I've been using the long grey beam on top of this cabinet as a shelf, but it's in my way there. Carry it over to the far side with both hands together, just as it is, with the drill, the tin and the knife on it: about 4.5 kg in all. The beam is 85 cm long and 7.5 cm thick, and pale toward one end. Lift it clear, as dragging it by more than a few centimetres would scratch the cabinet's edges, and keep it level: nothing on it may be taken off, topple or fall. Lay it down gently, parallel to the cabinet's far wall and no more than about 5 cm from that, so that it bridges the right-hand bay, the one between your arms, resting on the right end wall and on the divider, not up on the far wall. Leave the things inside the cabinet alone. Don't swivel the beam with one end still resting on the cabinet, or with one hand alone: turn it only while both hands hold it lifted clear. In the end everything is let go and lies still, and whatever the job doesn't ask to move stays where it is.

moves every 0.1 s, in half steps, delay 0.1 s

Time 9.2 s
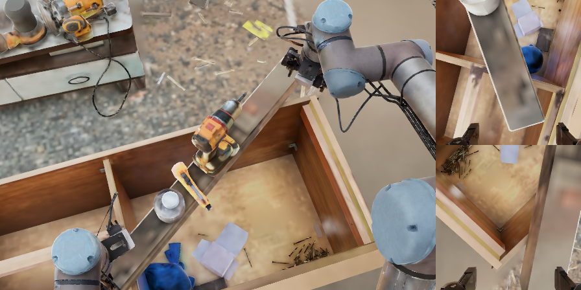C565 R560772422500599512413494549087 L434776299491599506553510416088

R482528527496512500500 L505532504500478494500
R481530529496512500500 L505534504499478493500
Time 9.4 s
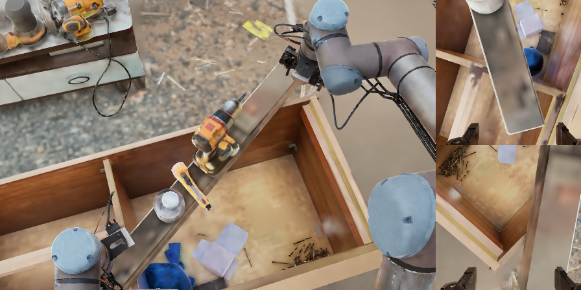C565 R559774424500599510414495551087 L434778299492600506557509419088

R481532531496512500500 L505534504499478491500
R481532531493512501500 L507536505499476491500
